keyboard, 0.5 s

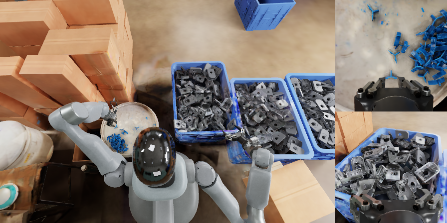R 423 1023 348, -29 58 76, 93 -1 36, 97. L -426 1183 429, 0 100 0, -32 0 -95, 26. Camera 1570, 0 91 42, 100 0 0

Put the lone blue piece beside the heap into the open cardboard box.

L> f26 s1 e1
